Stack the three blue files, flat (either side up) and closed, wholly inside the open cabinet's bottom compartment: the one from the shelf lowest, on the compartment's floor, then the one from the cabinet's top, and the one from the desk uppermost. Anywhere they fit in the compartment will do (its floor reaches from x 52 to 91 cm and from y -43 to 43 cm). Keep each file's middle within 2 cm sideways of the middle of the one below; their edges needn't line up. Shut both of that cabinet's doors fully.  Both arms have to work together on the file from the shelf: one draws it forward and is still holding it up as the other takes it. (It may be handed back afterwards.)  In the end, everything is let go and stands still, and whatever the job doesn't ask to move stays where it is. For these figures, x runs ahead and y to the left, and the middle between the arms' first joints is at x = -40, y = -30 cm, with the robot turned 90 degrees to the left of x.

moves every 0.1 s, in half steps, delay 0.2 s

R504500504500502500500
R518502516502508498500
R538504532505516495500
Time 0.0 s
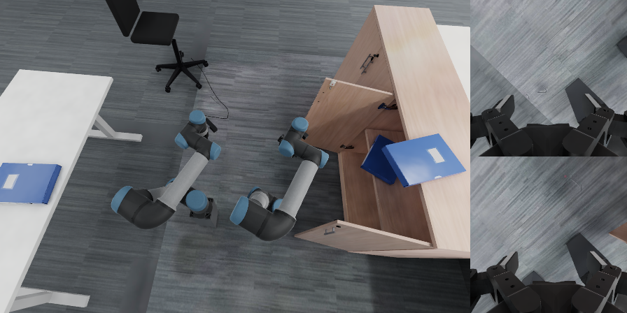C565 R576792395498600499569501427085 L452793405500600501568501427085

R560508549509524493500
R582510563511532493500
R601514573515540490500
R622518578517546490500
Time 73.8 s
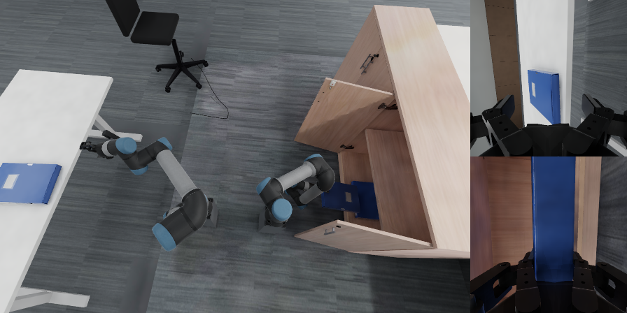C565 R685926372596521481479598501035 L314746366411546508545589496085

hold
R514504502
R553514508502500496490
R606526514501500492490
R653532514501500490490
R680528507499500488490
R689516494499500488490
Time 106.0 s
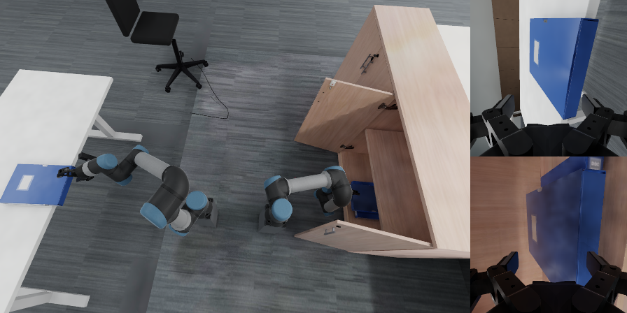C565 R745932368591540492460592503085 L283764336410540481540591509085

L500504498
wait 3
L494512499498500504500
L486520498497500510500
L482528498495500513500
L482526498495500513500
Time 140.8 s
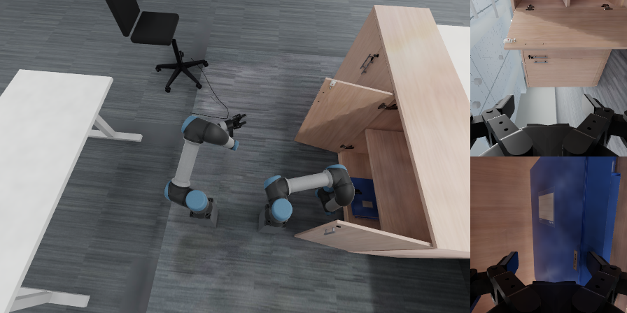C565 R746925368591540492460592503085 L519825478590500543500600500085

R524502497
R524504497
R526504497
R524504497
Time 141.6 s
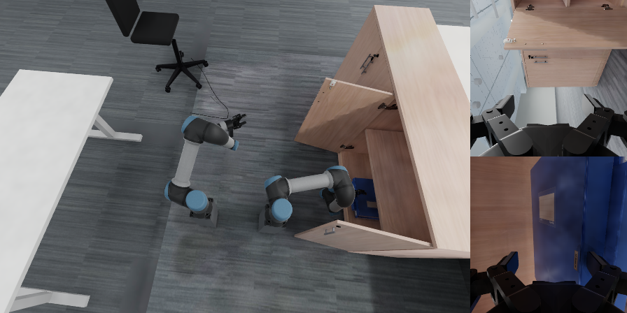C565 R755925367591540492460592503085 L519825478590500543500600500085

R520504498
R520504498
R516504498
R512504499
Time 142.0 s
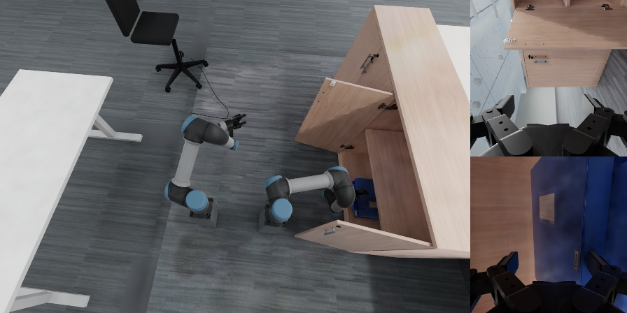C565 R759925367591540492460592503085 L519825478590500543500600500085

R510504499
R502502500
R494500501
R482494500
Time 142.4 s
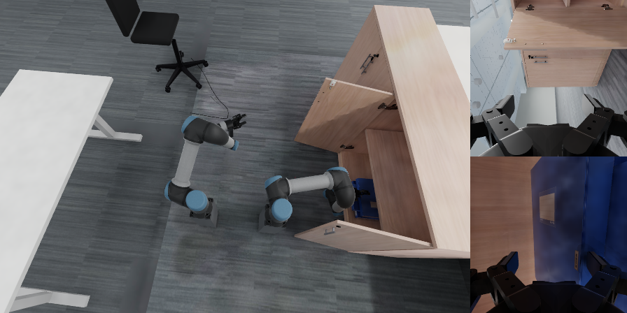C565 R761925367591540492460592503085 L519825478590500543500600500085

R478486503
R474480503
R482482504
R493488505
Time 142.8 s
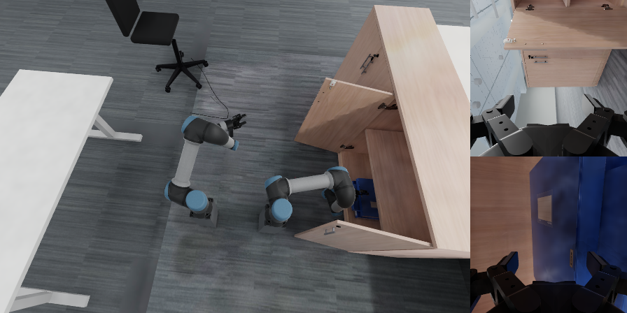C565 R758925366591541492459591503085 L519825478590500543500600500085

R500492504
R502494504
R502494502
R502494504
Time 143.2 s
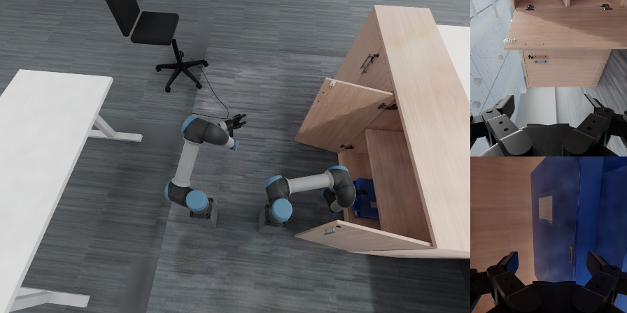C565 R756923367591541492459591503085 L519825478590500543500600500085

R502496502
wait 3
R497496512
R489492548502494502500
R475484600502488504500
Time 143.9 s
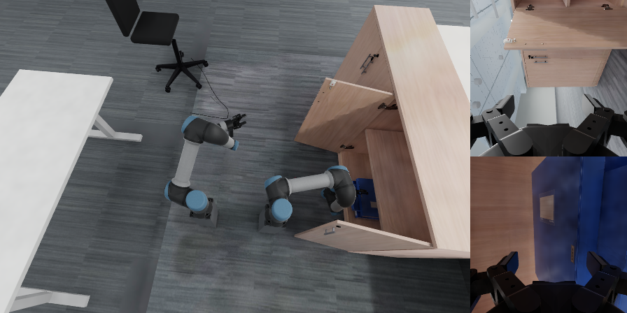C565 R756923367591541492460591503085 L519825478590500543500600500085

R456478654503482506500
R431470699503478508500
R403462737503474510500
R370456763501470512500
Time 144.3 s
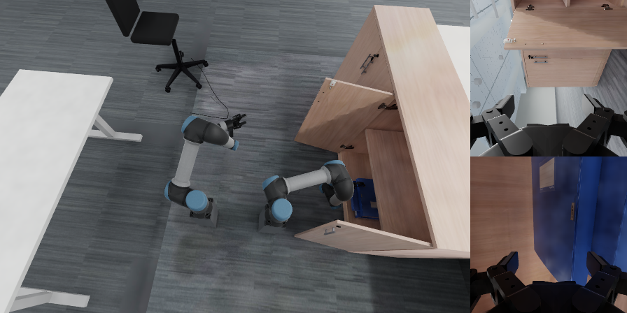C565 R751920387590543500457590501085 L519825478590500543500600500085

R333452777499466510500
R382468677499478506500
R358466678499476506500
R316458697499474508500
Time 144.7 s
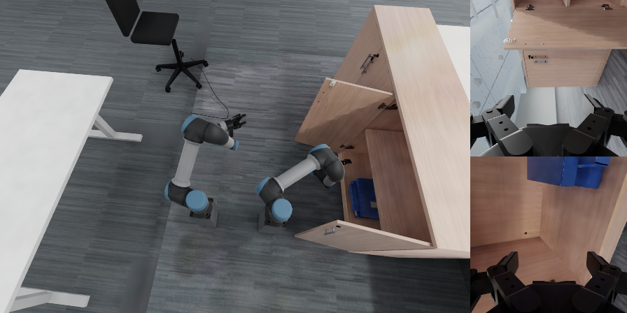C565 R727912433586548517452587493085 L519825478590500543500600500085

R333464673499476508500
R317462656499476506500
R275456661497472506500
R301460642497474506500
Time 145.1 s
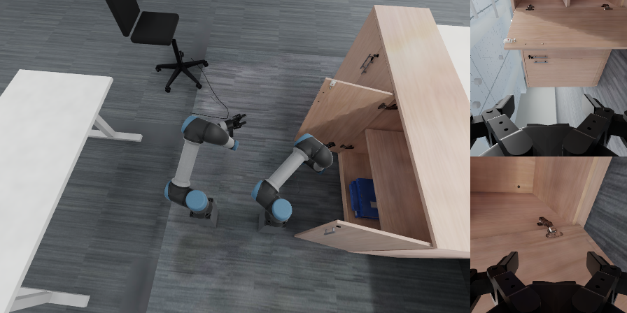C565 R699905464580552529450585485085 L519825478590500543500600500085

R294460617497476506500
R261458610495472505500
R290462595496476504500
R297464572496478502500
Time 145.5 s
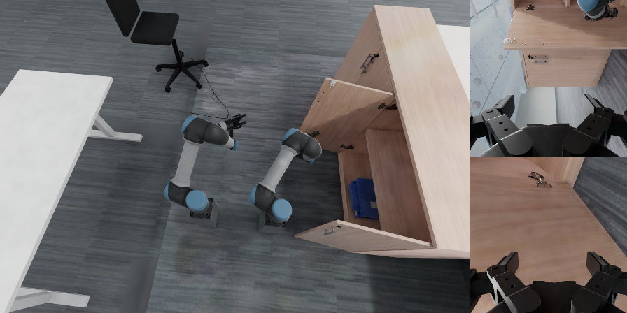C565 R661898489573556540450583476085 L519825478590500543500600500085

R281464558496478502500
R306468549496480502500
R328470530496482502500
R331470522496482502500
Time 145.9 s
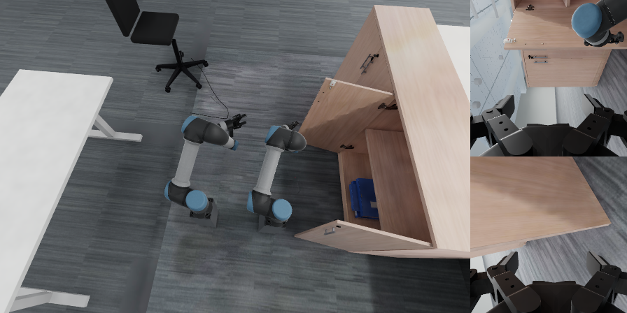C565 R620890504565558549453581466085 L519825478590500543500600500085

R295464520496478500500
R350474507498484500500
R407486501498490500500
R460494499
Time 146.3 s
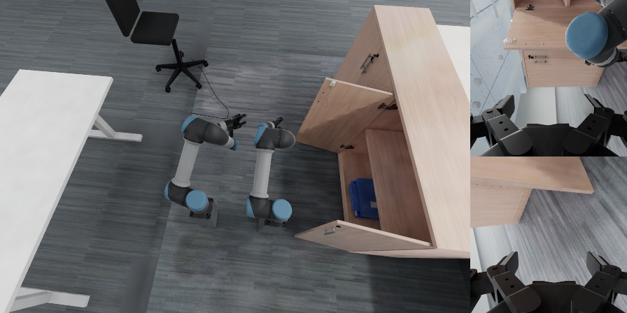C565 R589885508558560555456580459085 L519825478590500543500600500085

R490500497
hold
hold
hold
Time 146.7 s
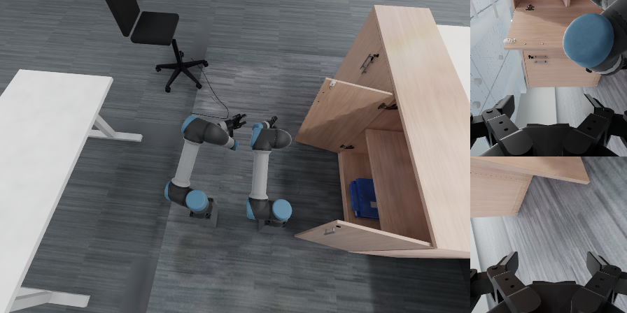C565 R581883508556560557458580457085 L519825478590500543500600500085

R517496508500504500500
R560482535498510500500
R620462564498520502500
R677442584496526502500
R715424584498532504500
R732414570496534504500
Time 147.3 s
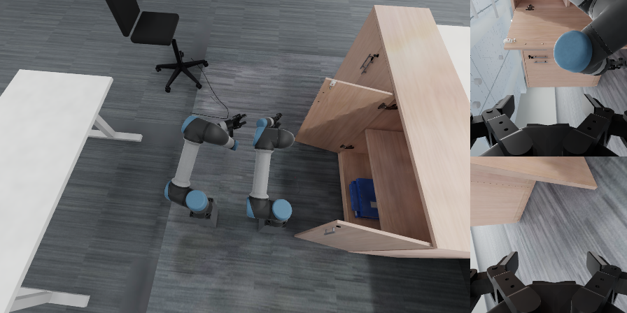C565 R594879515560561552454579460085 L519825478590500543500600500085

R723414546498532504500
R686426525496526502500
R624452510498516502500
R557484501498508502500
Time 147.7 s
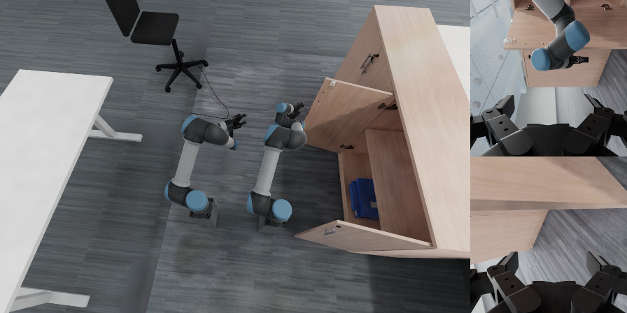C565 R638861528568564537444577470085 L519825478590500543500600500085

R516502500
R502506500
R502506500
R502506500
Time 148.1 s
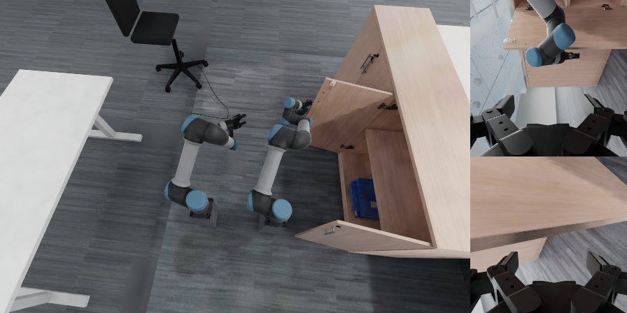C565 R645858528569564534442577471085 L519825478590500543500600500085

R502506500
R502506500
R500506500
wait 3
R497500488
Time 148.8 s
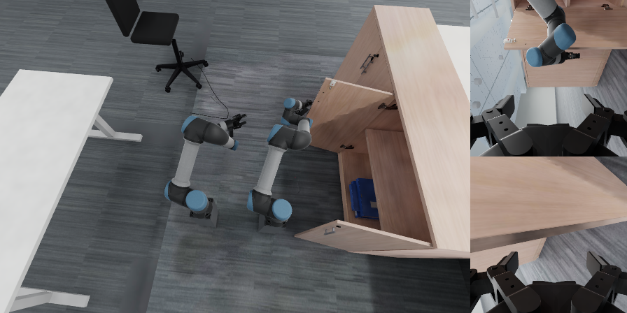C565 R645859528569564534442576471085 L519825478590500543500600500085

R493500477
R490498469
R490494469
R492492469
R492490469
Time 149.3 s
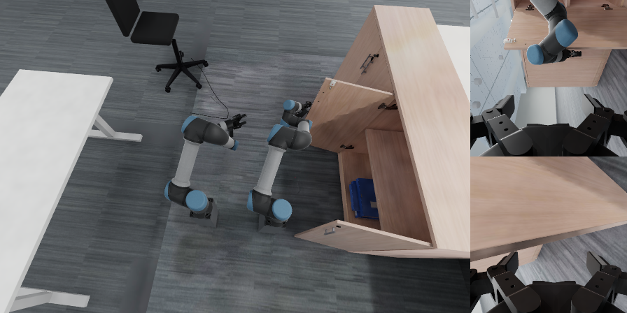C565 R644860523568565533442576471085 L519825478590500543500600500085

R492490469
R493490473
R493490473502502500500
R495490472
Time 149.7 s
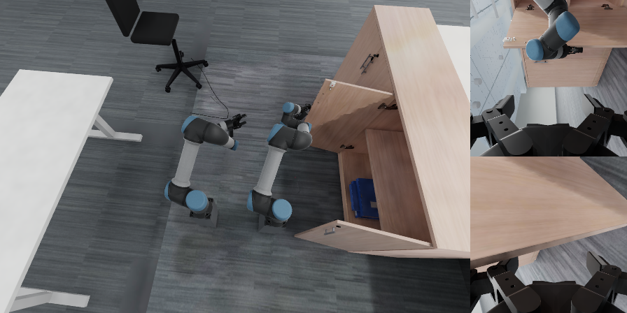C565 R642860518568565533442576471085 L519825478590500543500600500085

R494490468502504500500
R494490468
R492488467
R492488469500502498500
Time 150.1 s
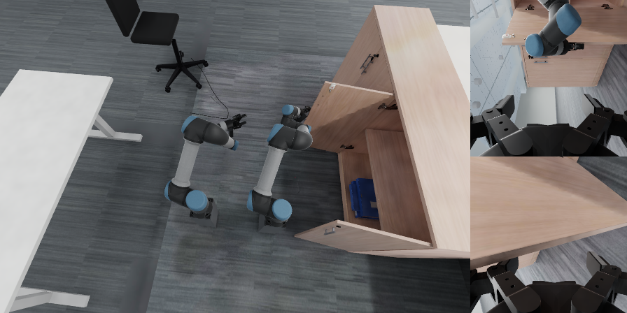C565 R641860513569565533442576472085 L519825478590500543500600500085

R492488467
R495490472
R495490472502502500500
R497490472
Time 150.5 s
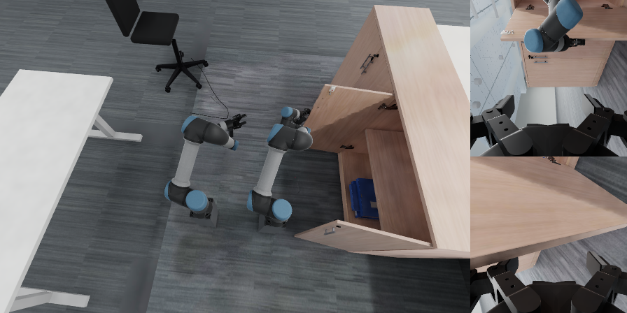C565 R640860507570565531442576472085 L519825478590500543500600500085

R496490466
R496488466500502500500
R496490466
R496490468502504500500
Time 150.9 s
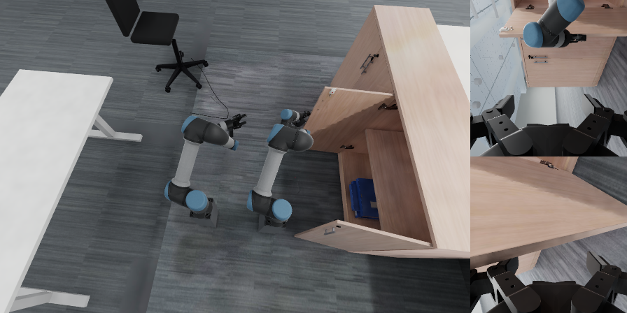C565 R639860502570565531441576473085 L519825478590500543500600500085

R496492466
R499490472
R499490470500502500500
R500490470
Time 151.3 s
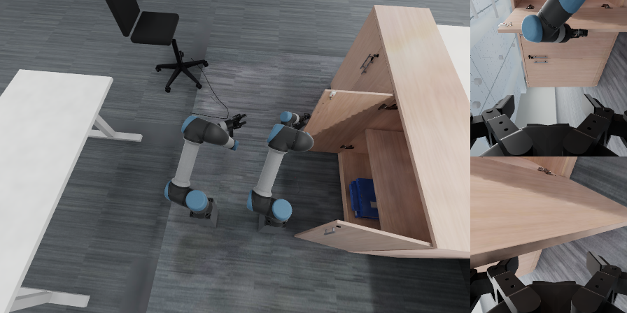C565 R638860496570565530441576474085 L519825478590500543500600500085

R500490466500504500500
R500490468
R500490466
R500490466502502498500
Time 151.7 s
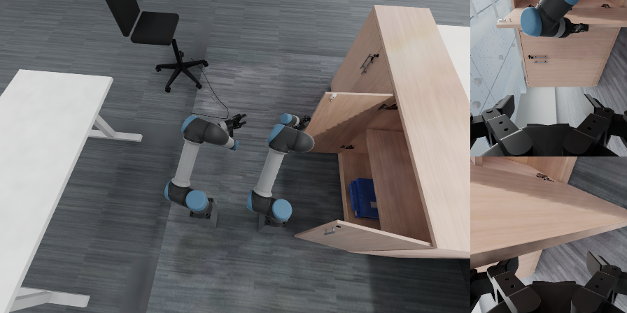C565 R638860490570565529440576475085 L519825478590500543500600500085

R500492466
R501492472
R503492471502502500500
R502490470
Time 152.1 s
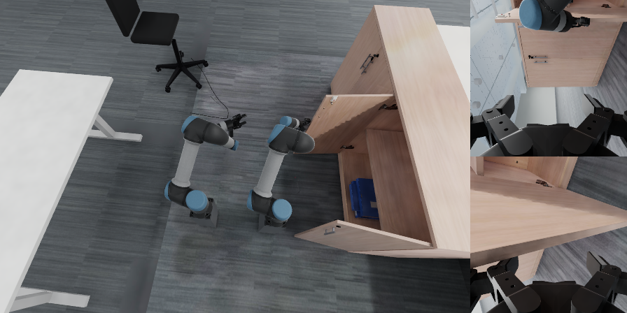C565 R638860484571564528440576476085 L519825478590500543500600500085

R504490467500504500500
R504490467
R504492467
R504492465502502500500
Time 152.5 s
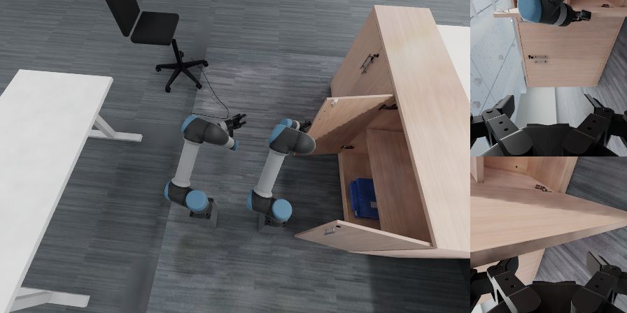C565 R638859478572565526440576477085 L519825478590500543500600500085

R504492465
R503492471
R503492471500502500500
R505492471
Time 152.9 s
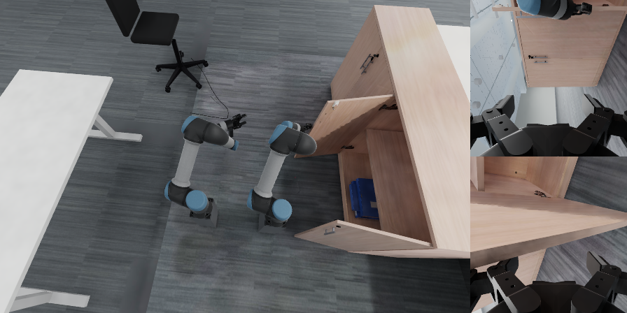C565 R639859473572565526439576477085 L519825478590500543500600500085

R508492467502504500500
R508492467
R508492467
R506492467500502498500
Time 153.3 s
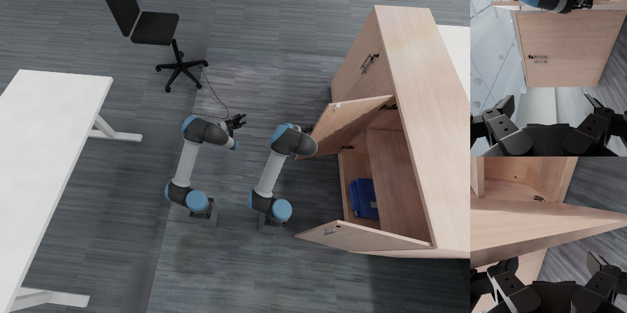C565 R640860467572565525439576479085 L519825478590500543500600500085

R506492467
R505492471
R509492471502502500500
R511492471
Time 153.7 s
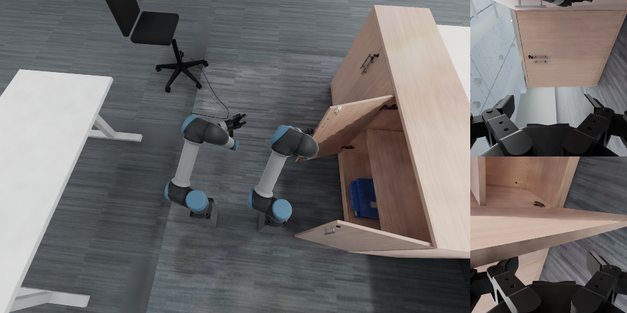C565 R641859461573564524439577479085 L519825478590500543500600500085

R512492468500504500500
R510492469
R510494469
R510494467502502500500
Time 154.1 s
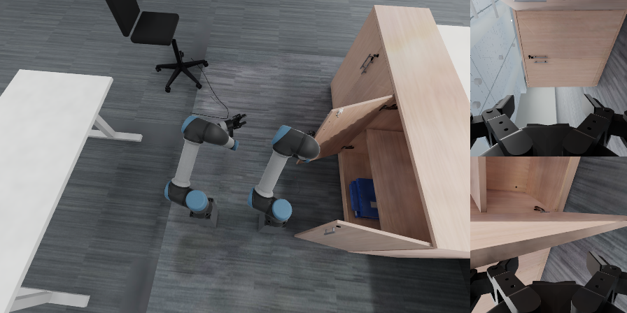C565 R642859457573565523439576480085 L519825478590500543500600500085

R510494467
R509492471
R511492473500502500500
R513492472
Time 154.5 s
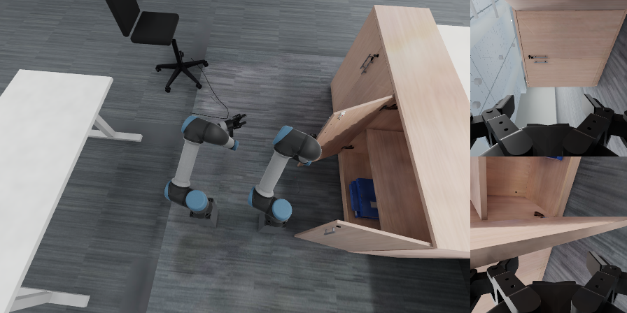C565 R644859451573565522438576481085 L519825478590500543500600500085

R515494470500504500500
R515494470
R515494470
R515492470502502498500
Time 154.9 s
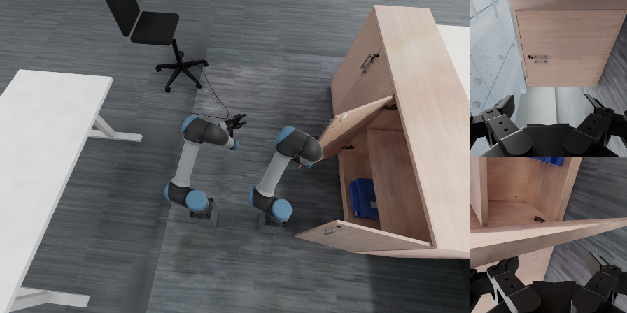C565 R646859446573565521438576482085 L519825478590500543500600500085

R515492470
R513492474
R515494472500502500500
R515494474
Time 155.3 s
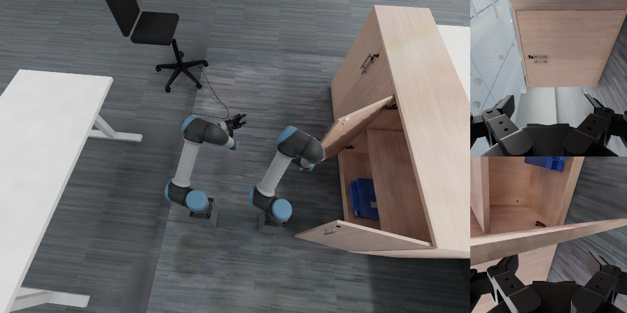C565 R649859440574564520438577483085 L519825478590500543500600500085

R519494472500504500500
R519494472
R519494470
R517494470502502500500
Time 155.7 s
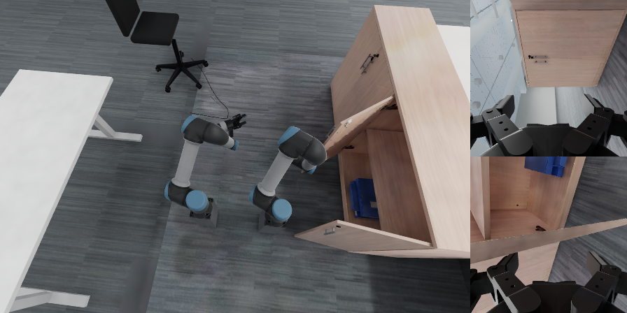C565 R652859436574565519437576483085 L519825478590500543500600500085

R517494472
R515494476502504500500
R518494478
R519492476
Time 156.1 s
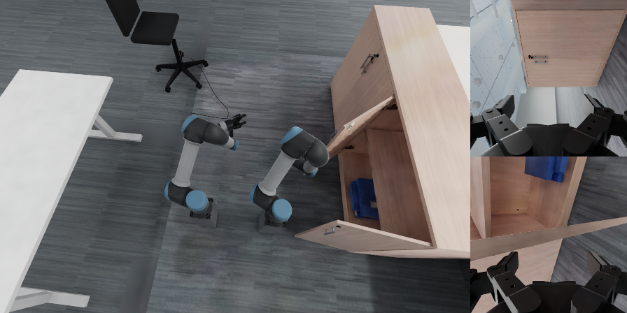C565 R655859431574565518437576485085 L519825478590500543500600500085

R521492473500502498500
R521492473500504498500
R521494473
R521496473500504500500
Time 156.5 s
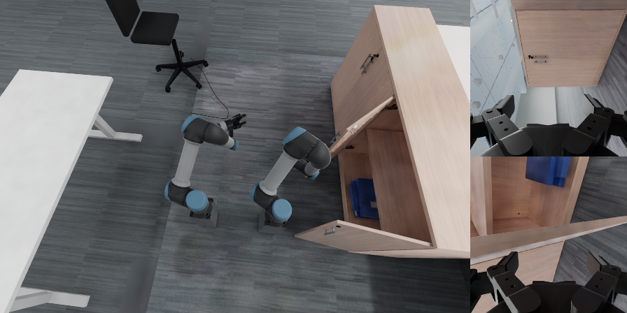C565 R659859426575564516437577486085 L519825478590500543500600500085

R521496473
R518494478
R520494478500502500500
R520494480
